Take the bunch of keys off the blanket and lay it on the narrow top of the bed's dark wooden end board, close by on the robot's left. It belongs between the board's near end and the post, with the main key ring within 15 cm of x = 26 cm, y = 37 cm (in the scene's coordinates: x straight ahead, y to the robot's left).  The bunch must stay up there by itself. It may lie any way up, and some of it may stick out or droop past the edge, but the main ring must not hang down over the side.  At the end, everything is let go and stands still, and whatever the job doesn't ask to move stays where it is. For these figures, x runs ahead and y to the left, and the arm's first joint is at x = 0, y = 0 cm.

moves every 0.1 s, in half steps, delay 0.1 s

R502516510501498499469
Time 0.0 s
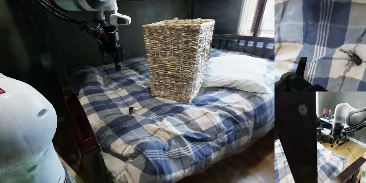C527 R469556409493599508434490575088e435450298

R504532520501494499469
R506558535503488497472
R509578546503484494481
R513602560502480491490
R516616572504476490500
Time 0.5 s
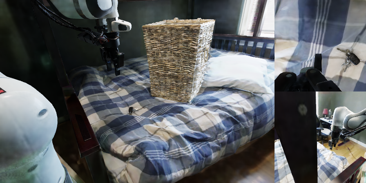C527 R469565414495599509431490571057e439450305

R518626579504472490500
R518630584505472491500
R518628590505472491500
R518626595504472493500
R518626598504472493500
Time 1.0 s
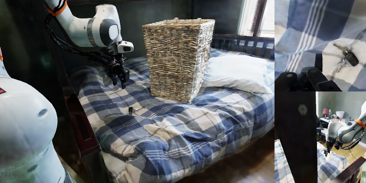C527 R471588426500599512420493559057e450455325

R520628600505474491500
R520630600505476491500
R521632598505478491500
R521632598505478491500
R524632601507478490500
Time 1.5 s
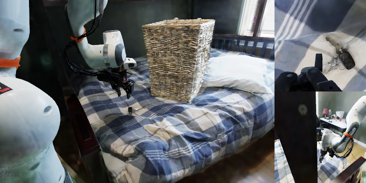C527 R473611440502599515411495545057e461468346

R524624595507478490500
R524616592507480490500
R522598580507482490500
R522582571505484491500
R521558557505486491500
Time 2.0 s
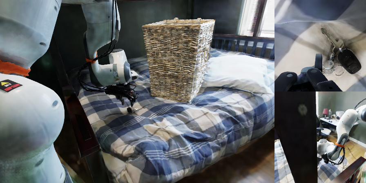C527 R474631453504598518406497535057e465483362

R520540546504488493500
R518520533504492493500
R517508523503494494500
R515502516503494494500
R512498514501494496500
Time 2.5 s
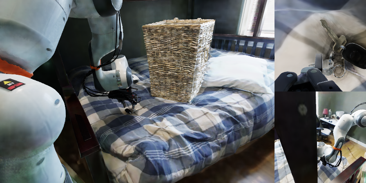C527 R475636457504598520405498532057e465490366

R512498511501494496500
R513500509501494496500
R512500508501494496500
R512500508501496496500
R512500508501496496500
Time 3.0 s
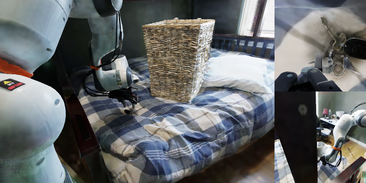C527 R475636457504598520405498532057e465490366

R512500508501496496500
R512500508501496496500
R512500508501496496500
R509500508
R506502505
R502502504
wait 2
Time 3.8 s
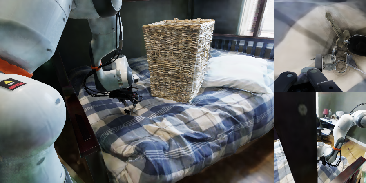C527 R477636458506598520405499530057e465491367

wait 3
R500508494494492500500
R497518492490484502500
R497530486483474504500
R494538483476468505500
R495542487475466507500
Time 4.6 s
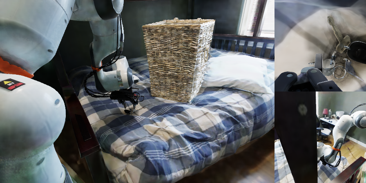C527 R476638457505598517402501522057e466492367

R497540492478468507500
R497532497480476507500
R496526499486484506500
R494522500490490505500
R493518499493494505500
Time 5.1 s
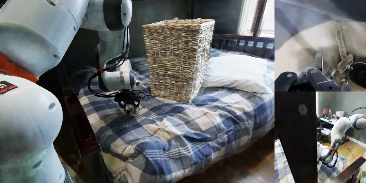C527 R476646456501600506400501504057e470499369

R494512497494498503500
R494510497494500503500
R496510499
R496510499
R494508497
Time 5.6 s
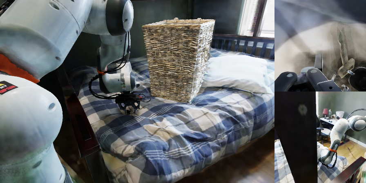C527 R476648456501600506400501503058e471501370

R494508495
R493506493494500503500
R493506493494500503500
R493506493494500503500
R493506493494500503500
R491506492494500503500
R493506490494500503500
R493504490
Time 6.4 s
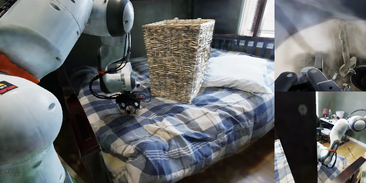C527 R476649457501600506400501503058e471502370

R493504490
R493504490
R493504490
R493504490
R493504490
R493504490
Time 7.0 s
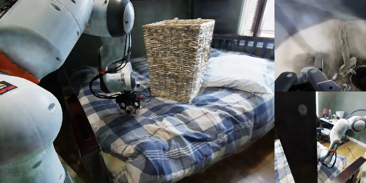C527 R476649457500600505400500504058e471502370

R493504490
R494504492
R494504492
R494504492
R493504493
R493502490
R491502489
R491504489
R493506490
R494506492
R494508492
R494508492
R494508492
R494508492
R494508492
R494508492
R494508492
R493508493
R493508493
R494508492
R494508492
R494508492
R494508492
R494508492
R497506497500502500500
R500502503503506500500
R503502508507514498500
R503502514511522500500
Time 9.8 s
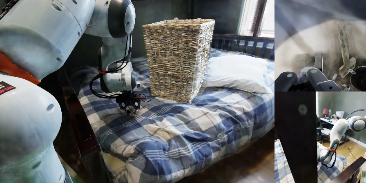C527 R476649457500600505400500504058e472502370

R503502514511522500500
R507502520515524498500
R510504525520528496500
R508502524517524496500
R508500524517522496500
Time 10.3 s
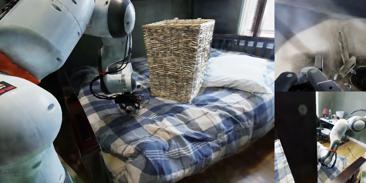C527 R477649458500600509401499515058e472503370

R508500524517522496500
R508498521514518497500
R508496518511514497500
R508496515510510498500
R508496515510510498500
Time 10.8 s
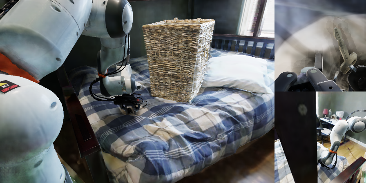C527 R477650459502599511402499520058e470503371

R508494515510510498500
R506494514510508498500
R506494514510508498500
R506494514510508498500
R506494514510508498500
R506494514508508497500
R506494514508508497500
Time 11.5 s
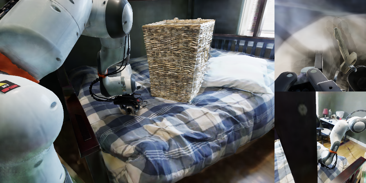C527 R477650459502599512402499521058e470503371

R506494514508508497500
R506494514508508497500
R508494512507508498500
R506494517507508498500
R507494520507508498500
R507494520507508498500
R507494520507508498500
R507492520507508498500
R507494520507508498500
R507494520507508498500
R507494520507508498500
R507494520508506500500
R507492520508506500500
R507492520508506500500
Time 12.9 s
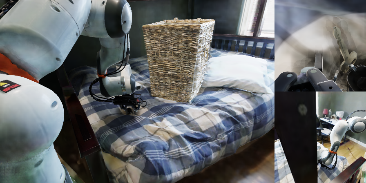C527 R477650459502599512402499521058e469503371

R507492520507506498500
R506492517507506498500
R506492517507506498500
R506492517507506498500
R508486518507506498500
R511482518507506498500
R509482517507504498500
R512484516506504500500
